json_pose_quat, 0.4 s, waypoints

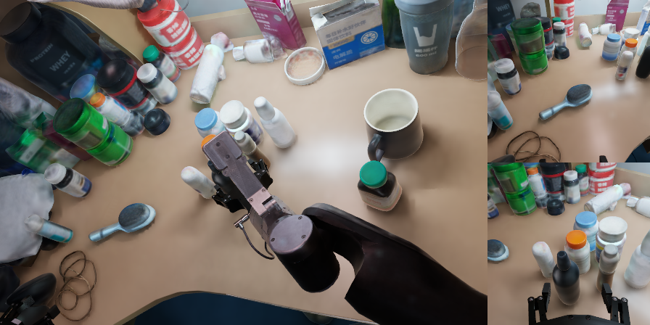R 404 -15 129, 77 46 -44, 45 -88 -12, 68. L 263 414 143, 74 -35 -57, -43 -90 0, 69. Camera 74 -235 706, 51 29 -81, -13 -91 -40
{"right": {"position": [0.404, -0.015, 0.129], "rotation": [0.174, -0.832, -0.167, -0.500], "gripper": 0.068}, "left": {"position": [0.263, 0.414, 0.143], "rotation": [0.099, 0.865, -0.194, 0.453], "gripper": 0.069}}

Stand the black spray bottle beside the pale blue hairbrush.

{"right": {"position": [0.396, 0.001, 0.121], "rotation": [0.125, -0.836, -0.213, -0.489], "gripper": 0.069}}
